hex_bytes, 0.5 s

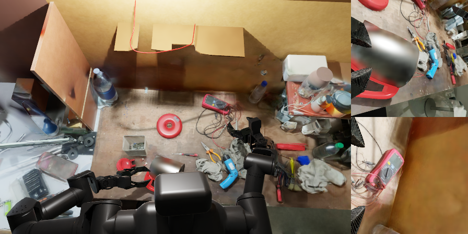R 333 1281 462, -25 57 78, 95 1 30, 95. L -122 1319 171, 79 58 20, 6 24 -97, 38. Camera 1462, 1 94 35, 100 -1 0

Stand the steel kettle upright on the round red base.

8008008008008008000006BAA9E8386BE94FA399F9
